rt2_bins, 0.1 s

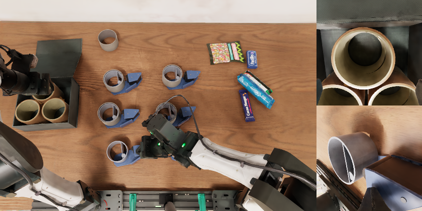R 162 97 64, -5 70 -71, 4 -71 -71, 0. L 366 442 141, 26 1 -97, 3 -100 0, 93. Camera 77 38 777, 33 -1 -94, -1 -100 1

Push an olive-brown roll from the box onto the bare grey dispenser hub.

0 129 128 128 128 128 128 255 132 132 125 128 128 128 4
